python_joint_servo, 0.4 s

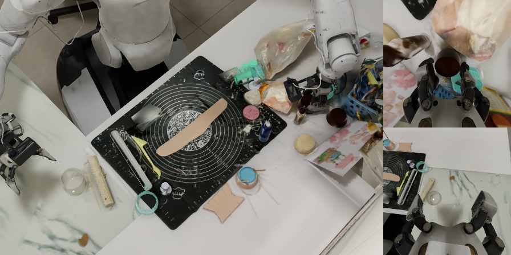R joints -105 -62 137 -113 -32 -45 64, 355 -451 204, 75 30 -59, 38 -92 1, 120. L joints 3 -37 33 -64 88 -43 21, 420 411 26, 2 -19 -98, -96 28 -7, 58. Camera 952 -301 1424, -40 21 -89, 46 89 0
right.servo_j([-1.841, -1.085, 2.387, -1.975, -0.562, -0.779, 1.124])
right.gripper.move(0.120)
left.servo_j([0.060, -0.646, 0.578, -1.119, 1.542, -0.744, 0.360])
left.gripper.move(0.058)

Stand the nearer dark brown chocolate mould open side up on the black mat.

right.servo_j([-1.845, -1.046, 2.354, -2.001, -0.451, -0.679, 1.199])
right.gripper.move(0.090)
left.servo_j([0.003, -0.596, 0.575, -1.190, 1.551, -0.788, 0.344])
left.gripper.move(0.017)
